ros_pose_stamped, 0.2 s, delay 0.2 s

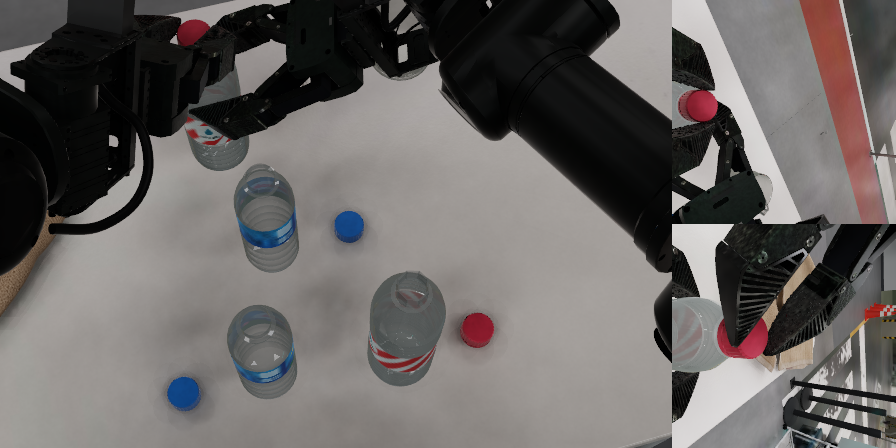R 632 14 122, 23 85 -48, 97 -26 0, 59. L 630 4 206, 69 -37 -62, -49 -87 -1, 30. Camera 154 7 824, 40 -11 -91, -26 -96 0
right_pose: {position: {x: 0.6317, y: 0.0141, z: 0.1217}, orientation: {x: -0.681, y: -0.523, z: -0.406, w: 0.312}}
right_gripper: {position: 0.0595}
left_pose: {position: {x: 0.6296, y: 0.0041, z: 0.2057}, orientation: {x: 0.870, y: -0.229, z: 0.425, w: 0.104}}
left_gripper: {position: 0.0302}

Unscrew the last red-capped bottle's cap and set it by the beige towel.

right_pose: {position: {x: 0.6307, y: 0.0149, z: 0.1217}, orientation: {x: -0.680, y: -0.524, z: -0.406, w: 0.313}}
right_gripper: {position: 0.0517}
left_pose: {position: {x: 0.6292, y: 0.0050, z: 0.2076}, orientation: {x: 0.894, y: -0.084, z: 0.438, w: 0.040}}
left_gripper: {position: 0.0186}
